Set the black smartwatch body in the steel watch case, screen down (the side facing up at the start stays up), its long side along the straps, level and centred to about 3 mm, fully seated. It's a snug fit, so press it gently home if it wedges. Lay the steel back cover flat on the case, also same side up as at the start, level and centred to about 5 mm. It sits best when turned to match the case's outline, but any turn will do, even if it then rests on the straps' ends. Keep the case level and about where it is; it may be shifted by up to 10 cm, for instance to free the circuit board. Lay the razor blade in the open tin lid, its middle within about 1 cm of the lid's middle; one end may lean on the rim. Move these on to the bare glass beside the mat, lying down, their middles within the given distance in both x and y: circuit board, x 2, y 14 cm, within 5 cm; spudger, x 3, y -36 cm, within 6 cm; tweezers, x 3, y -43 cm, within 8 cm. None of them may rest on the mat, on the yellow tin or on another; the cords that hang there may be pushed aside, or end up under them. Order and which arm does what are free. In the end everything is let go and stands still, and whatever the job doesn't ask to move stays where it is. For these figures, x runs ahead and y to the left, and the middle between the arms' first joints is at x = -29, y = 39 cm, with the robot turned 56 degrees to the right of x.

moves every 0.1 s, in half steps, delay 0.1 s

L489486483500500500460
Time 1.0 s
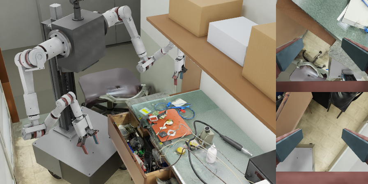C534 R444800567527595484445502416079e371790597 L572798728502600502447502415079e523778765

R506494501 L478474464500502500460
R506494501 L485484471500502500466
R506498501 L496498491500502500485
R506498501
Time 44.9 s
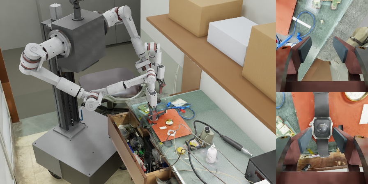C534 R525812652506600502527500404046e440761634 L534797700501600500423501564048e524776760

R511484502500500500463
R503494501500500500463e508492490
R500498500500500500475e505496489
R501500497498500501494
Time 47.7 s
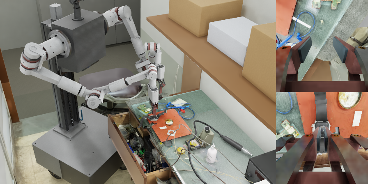C534 R527805651507600502526500403007e442758633 L534797700501600500423501564048e524776760

R451480384504530499500e466538446
R430478357504538499500e456544435
R410476341502542499500e446548428
R389476336500544500500e438548426
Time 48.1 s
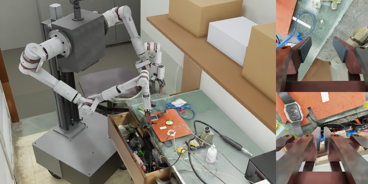C534 R515800626507600503503503400007e435766622 L534797700501600500423501564048e524776760

R378476344498546501500e435544428
R376478362497544499500e435538435
R385480387494536499500e440532446
R406486418496528501500e452524460
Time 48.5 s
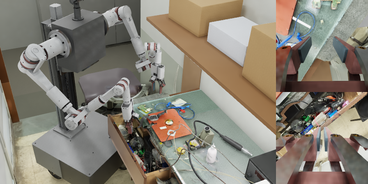C534 R490794596508600499472502404007e423774608 L534797700501600500423501564048e524776760

R442492453497518499500e470514477
R478498481499506498500e486506490
R498500497
hold
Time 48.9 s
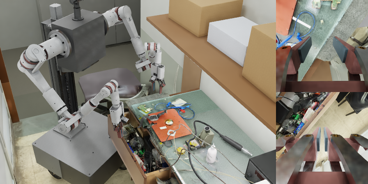C534 R479793587508600497461500408007e417777603 L534797700501600500423501564048e524776760

hold
hold
L502474460499516503481
L507446421498532508481
L508460444498520504487
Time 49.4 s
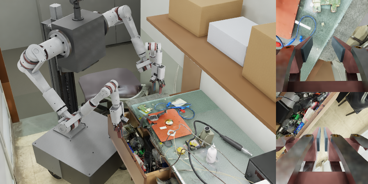C534 R479793587508600497462500408007e417777603 L534794695498600501429498571036e525774757

L504486485
hold
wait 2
L500502493e499498496
L501506473499504503500e500492486
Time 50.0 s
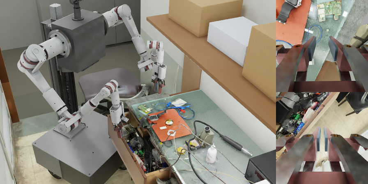C534 R479793587508600497462500408007e417777603 L534790689497600499433499575029e528769750

L500512447499510503500e503484472
L500518425499512503500e502476460
L498522407499516503500e501470448
L500526396499520503500e501462441
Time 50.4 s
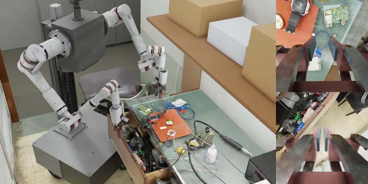C534 R479793587508600497462500408007e417777603 L535794677495600499439498579029e528766744

L501530391499520503500e499458438
L504532391500520500500e497452435
L506534395499522498500e495450436
L509534402501520497500e492448438
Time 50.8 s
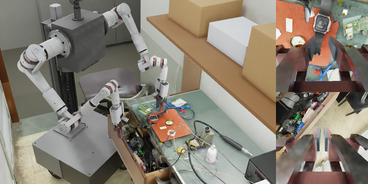C534 R479793587508600497462500408007e417777603 L536801654494600499452498588029e528757732

L512532415501518494500e491448441
L514528428500518493500e490452449
L516524441501516494500e490456456
L515518454501512494500e490462463
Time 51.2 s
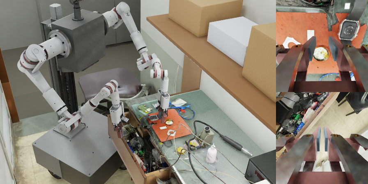C534 R479793587508600497462500408007e417777603 L539808637497600500465499594029e526747721

L512512468499510496500e493472476
L508508483501506497500e495484486
L504502495e498494494
hold
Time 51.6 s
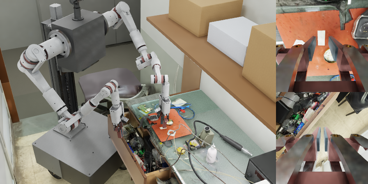C534 R479793587508600497462500408007e417777603 L541810631500600501470499595029e525742715

hold
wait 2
L499510498e497506502
L499530498e491514501
L497534499500502500500e489516502
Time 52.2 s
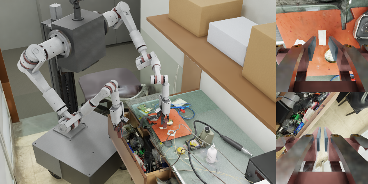C534 R479793587508600497462500408007e417777603 L541812631501600500470500596029e524742715

L498518501e495510503
hold
hold
hold
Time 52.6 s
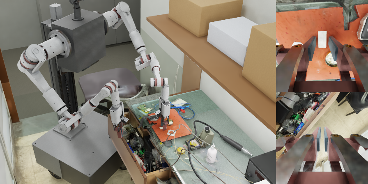C534 R479793587508600497462500408007e417777603 L541815631501600500472500596029e523744715

hold
L500500500500500500480
L500498500500500500480
L500498500498500501487
L498500501500500500493e508496504
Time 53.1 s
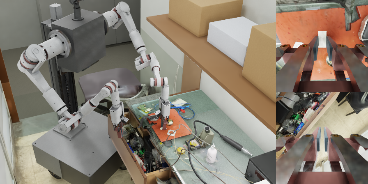C534 R479793587508600497462500408007e417777603 L541814630501600500471501596016e523743715

L498500501500500500493
L500498500500500500493
L503500501
hold
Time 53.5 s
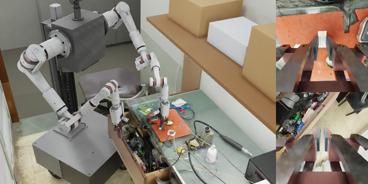C534 R479793587508600497462500408007e417777603 L540814630500600500472500596016e524743715

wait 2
L499480498
L500460500
L513458513
L526466528
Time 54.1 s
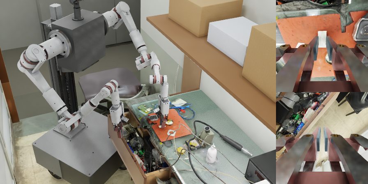C534 R479793587508600497462500408007e417777603 L540809630500600500472500596016e525742715

L521482520e530496523
L506496506e517494510
hold
hold
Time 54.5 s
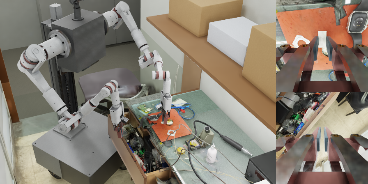C534 R479793587508600497462500408007e417777603 L543806633500600500472500596016e529741719

hold
L513504515e511508517
L538510546e526522543
L544514555e528524549
L525510529e515514526
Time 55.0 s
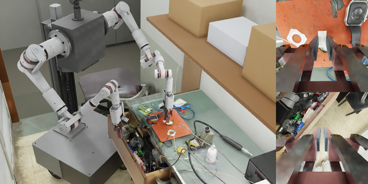C534 R479793587508600497462500408007e417777603 L547807639500600500472501596017e532743722

L507502507
hold
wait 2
L497506499e500502500
L497520499e499504503
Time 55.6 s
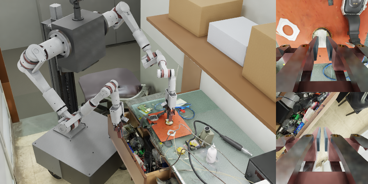C534 R479793587508600497462500408007e417777603 L550808642500600500471500596017e534745726

L497524499e501504504
L498512501e501500502
hold
hold
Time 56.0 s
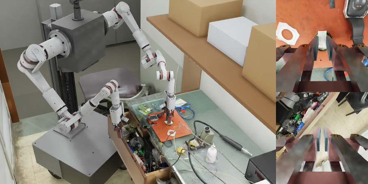C534 R479793587508600497462500408007e417777603 L549811641500600500472500596017e534745726

hold
hold
L500500500500500500514
L500500500500500500514
L500500500500500500512
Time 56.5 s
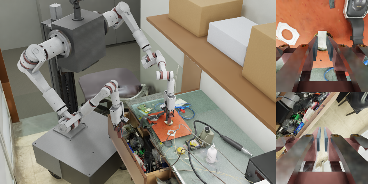C534 R479793587508600497462500408007e417777603 L549811641500600500472500596023e534745726

hold
hold
hold
hold
L500488500500500500530
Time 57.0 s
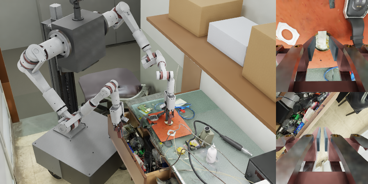C534 R479793587508600497462500408007e417777603 L549811641500600500472500596029e534745726

L500476500500500500530
L502484499500500500520
L502496499
hold
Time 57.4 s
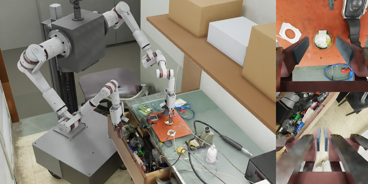C534 R479793587508600497462500408007e417777603 L549808641500600500472500596058e534744725

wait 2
L501500497500496500500e499498498
L503502483498484501500e496494491
L505502468495468503500e493488483
L506502455493456504500e490482475
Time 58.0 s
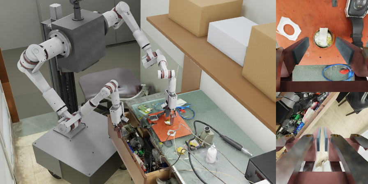C534 R479793587508600497462500408007e417777603 L551809640500600499463501593058e534743724

L507504449493448504500e487476470
L506502445493440504500e484472465
L505504443493438507500e481470465
L503504447493442507500e482470466
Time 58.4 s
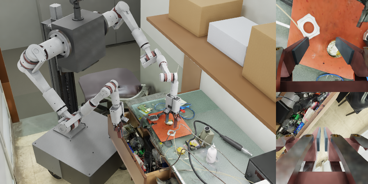C534 R479793587508600497462500408007e417777603 L552810629498600493429503570058e531738718

L502504453496446508500e482470469
L501504463496454508500e483474471
L500500471496466505500e487482480
L499502484499480503500e491488487
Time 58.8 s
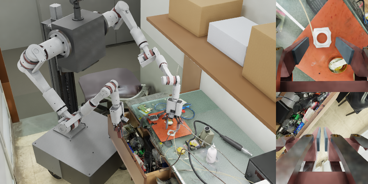C534 R479793587508600497462500408007e417777603 L553811620496599488408501539058e528733713

L497500492499492503500e496492493
hold
hold
hold
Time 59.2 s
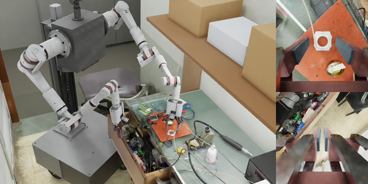C534 R479793587508600497462500408007e417777603 L552811618495599487406500533058e527732711

hold
L499512498e497502499
L497532499e493506497
L496536501e493508497
L496520501e497504499
hold
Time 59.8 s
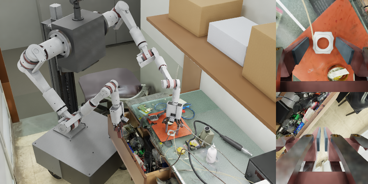C534 R479793587508600497462500408007e417777603 L552816618495599487405500532058e526732711

hold
hold
hold
L498496501500502500478
L498490501500502500478
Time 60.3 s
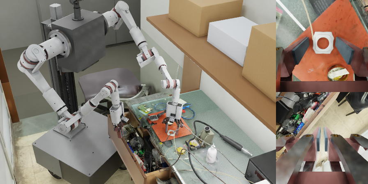C534 R479793587508600497462500408007e417777603 L552816618496599487406500533056e526732711

L500494500500500500483
L500500500500500500491
L500500500500500500491
L500500500500500500491
L504484524
